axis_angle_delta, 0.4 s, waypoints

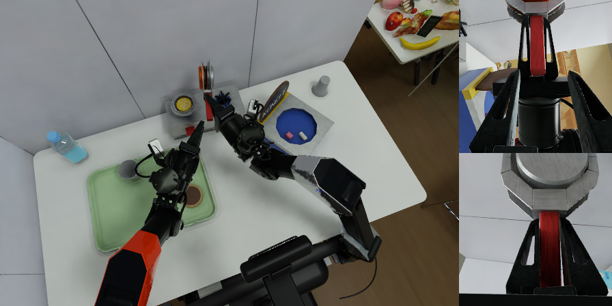R 494 -29 245, 95 29 13, 12 5 -99, 16. L 417 17 244, 76 -65 6, -14 -7 99, 42. Camera 91 58 903, 34 -13 -93, -35 -94 0

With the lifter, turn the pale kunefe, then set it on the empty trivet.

right position: -0.2 0.0 0.9; rotation: 0.41 -0.91 0.01 1.4; gripper: 0.0
left position: -0.1 -0.1 0.1; rotation: -0.78 0.16 -0.60 0.1; gripper: 4.1
